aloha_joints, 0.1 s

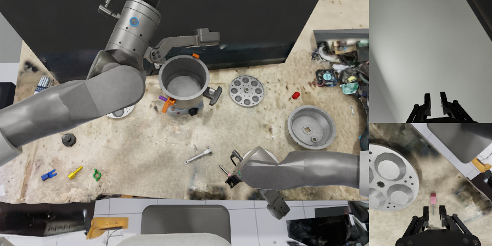R joints 125 44 -136 -132 -40 -41 36, 268 -148 47, 8 7 -99, -69 72 -1, 19. L joints -134 32 117 -104 3 43 1, 569 1 573, 84 -42 33, 50 40 -77, 18. Camera 146 0 849, 34 0 -94, 0 -100 0
[-2.342, 0.560, 2.046, -1.808, 0.047, 0.750, 0.011, 0.24, 2.178, 0.776, -2.382, -2.303, -0.697, -0.712, 0.636, 0.26]

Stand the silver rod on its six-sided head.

[-2.309, 0.542, 2.083, -1.848, 0.155, 0.661, -0.026, 0.23, 2.178, 0.776, -2.382, -2.303, -0.697, -0.712, 0.636, 0.26]
